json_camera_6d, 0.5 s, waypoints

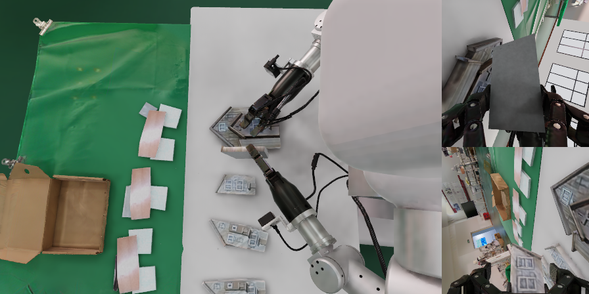R 81 -46 859, -66 74 12, 41 21 89, 91. L 100 14 853, -47 -72 52, -38 -36 -85, 63. Camera 990, 0 -18 -98
{"right": {"position": [0.081, -0.046, 0.859], "rotation": [-0.630, -0.639, 0.442, 0.406, 0.214, 0.888], "gripper": 0.091}, "left": {"position": [0.100, 0.014, 0.853], "rotation": [-0.796, 0.597, 0.102, -0.381, -0.362, -0.851], "gripper": 0.063}}

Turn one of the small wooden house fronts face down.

{"right": {"position": [0.136, -0.133, 0.923], "rotation": [-0.777, -0.628, 0.026, 0.216, -0.229, 0.949], "gripper": 0.009}, "left": {"position": [0.142, 0.069, 0.900], "rotation": [-0.865, 0.381, -0.326, -0.116, -0.784, -0.610], "gripper": 0.047}}
